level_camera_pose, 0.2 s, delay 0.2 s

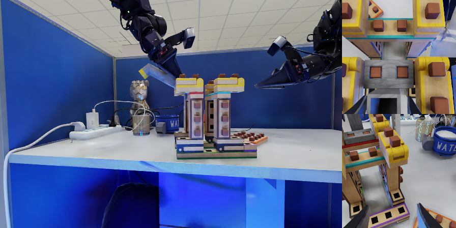R 255 -59 447, -89 34 30, 32 1 95, 45. L 25 -77 432, 61 79 0, 2 -2 -100, 37. Camera 124, 0 4 100, 100 1 0
R564485362411534530532501595045 L506481358561579500502498400037

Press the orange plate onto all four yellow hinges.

R563483362410531531533499595045 L506480358561579500502499400039
